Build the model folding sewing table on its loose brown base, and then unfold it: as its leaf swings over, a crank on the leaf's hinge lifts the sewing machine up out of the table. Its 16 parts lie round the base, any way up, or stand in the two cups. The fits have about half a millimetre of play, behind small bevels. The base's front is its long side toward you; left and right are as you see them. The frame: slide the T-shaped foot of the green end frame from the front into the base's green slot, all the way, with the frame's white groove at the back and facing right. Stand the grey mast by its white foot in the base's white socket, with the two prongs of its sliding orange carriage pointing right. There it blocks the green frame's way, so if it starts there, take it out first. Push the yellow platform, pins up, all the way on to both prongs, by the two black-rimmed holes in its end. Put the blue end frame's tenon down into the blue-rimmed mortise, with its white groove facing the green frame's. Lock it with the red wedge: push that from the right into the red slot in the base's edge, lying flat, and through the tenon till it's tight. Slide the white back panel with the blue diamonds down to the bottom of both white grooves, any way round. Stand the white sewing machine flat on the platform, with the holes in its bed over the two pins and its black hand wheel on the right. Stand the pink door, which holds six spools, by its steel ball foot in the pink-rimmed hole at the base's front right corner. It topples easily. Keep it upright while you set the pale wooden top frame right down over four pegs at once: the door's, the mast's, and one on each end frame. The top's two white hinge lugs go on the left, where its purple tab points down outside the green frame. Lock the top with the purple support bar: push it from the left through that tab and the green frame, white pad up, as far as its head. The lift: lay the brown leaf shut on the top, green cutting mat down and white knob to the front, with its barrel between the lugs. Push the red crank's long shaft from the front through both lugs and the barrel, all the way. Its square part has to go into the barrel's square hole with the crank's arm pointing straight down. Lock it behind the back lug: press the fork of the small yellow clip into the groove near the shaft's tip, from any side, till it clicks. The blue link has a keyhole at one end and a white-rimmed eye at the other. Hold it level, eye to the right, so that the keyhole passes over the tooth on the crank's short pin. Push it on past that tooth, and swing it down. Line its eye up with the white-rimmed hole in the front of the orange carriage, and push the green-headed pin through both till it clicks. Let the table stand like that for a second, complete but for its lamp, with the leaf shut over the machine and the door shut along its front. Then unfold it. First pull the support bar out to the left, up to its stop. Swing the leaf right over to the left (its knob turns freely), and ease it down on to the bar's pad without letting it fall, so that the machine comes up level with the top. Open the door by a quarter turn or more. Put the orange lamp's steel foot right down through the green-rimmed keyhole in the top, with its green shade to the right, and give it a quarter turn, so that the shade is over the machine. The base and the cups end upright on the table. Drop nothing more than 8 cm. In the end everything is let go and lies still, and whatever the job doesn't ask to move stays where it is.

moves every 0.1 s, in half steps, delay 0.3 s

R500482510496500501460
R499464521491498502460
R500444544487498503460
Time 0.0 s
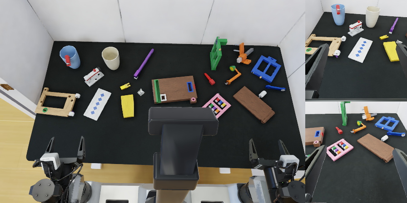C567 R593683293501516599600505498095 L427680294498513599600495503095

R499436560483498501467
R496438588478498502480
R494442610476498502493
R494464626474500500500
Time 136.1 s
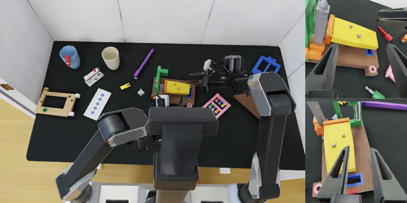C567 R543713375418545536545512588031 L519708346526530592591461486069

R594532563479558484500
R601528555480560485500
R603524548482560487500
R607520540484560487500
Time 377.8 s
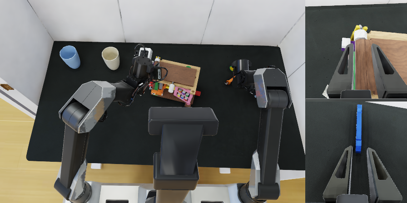C567 R632731367586550512514500401023 L499696378532550580595480475027

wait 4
R506484501498502510500
R511470501495502519500
R511464507499502527500
R510470502500502531500
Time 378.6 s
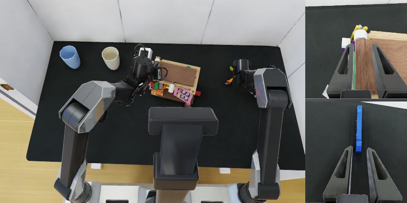C567 R631731366584552511514498401023 L499696378532550580595480475027

R508492501499502521500
R510504500500502510500
R507516499499500508500
R507520499498500507500
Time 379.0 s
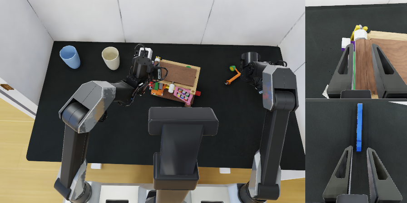C567 R632725367573567510513501401023 L499696378532550580595480475027

R506514501
R504510502
R503504500
R503504500
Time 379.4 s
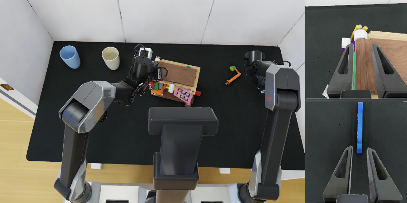C567 R633728367571570510513501401023 L499696378532550580595480475027

R503504500
R503502500
hold
hold
hold
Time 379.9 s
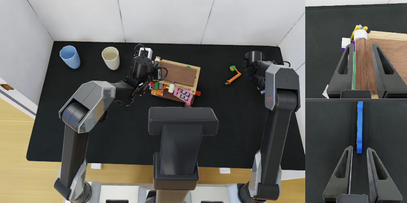C567 R633728367571570510513501401023 L499696378532550580595480475027

hold
R511514501
R523526502
R523526497
R519522495
R514516499
R514514501
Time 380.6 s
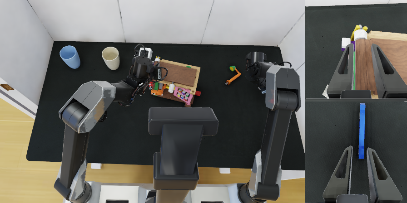C567 R636732368571570510513501401023 L499696378532550580595480475027

R512514498
R508510501
R508508501
R510510500
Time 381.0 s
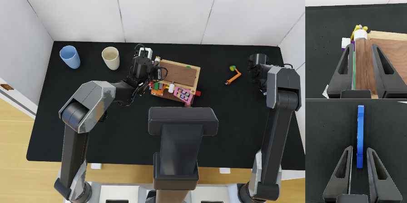C567 R639734368571570510513501401023 L499696378532550580595480475027

R510510500
R506506501
hold
hold
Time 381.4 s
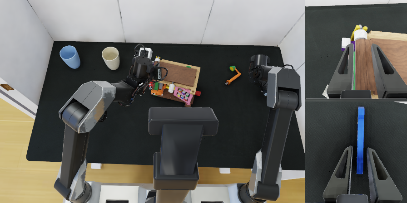C567 R641736368571570510513501401023 L499696378532550580595480475027

hold
hold
R500500500498500501477
R500500500498500501477
R502500499500500500490
